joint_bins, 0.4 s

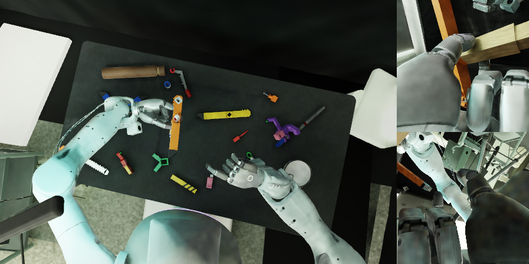R joints 47 -65 21 112 -119 -49 32, 316 -43 245, 19 88 -43, -31 -36 -88, 37, tips -51 -73 200, -48 -118 200, -27 -79 96, -7 -82 91, 12 -87 82. L joints 81 -45 -18 67 -23 43 36, 436 102 232, -54 -82 21, 66 -56 -50, 15, tips -46 84 191, -49 112 194, -26 78 96, -7 82 92, 11 86 82. Camera 381 10 1287, 4 1 -100, 16 -99 0

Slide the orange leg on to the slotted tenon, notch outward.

128 128 128 128 128 128 128 105 128 128 128 128 128 128 128 128 128 128 128 128 128 128 128 94 125 163 128 148 125 118 0 128 128 128 128 128 128 128 128 128 128 128 128 128 128 128
